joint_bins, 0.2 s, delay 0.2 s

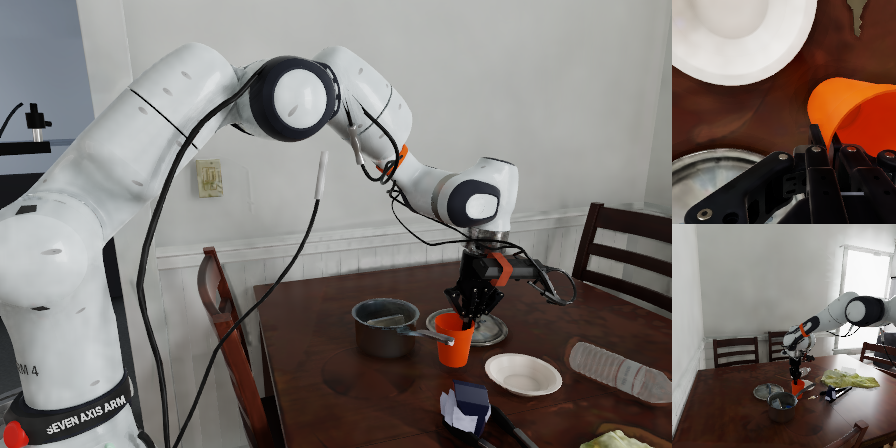R joints -22 47 4 -82 2 123 -79, 659 -216 89, -11 8 -99, -85 51 13, 7. Camera -125 -592 527, 70 67 -24, 69 -73 -3

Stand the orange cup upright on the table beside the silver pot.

128 128 128 128 128 128 128 0
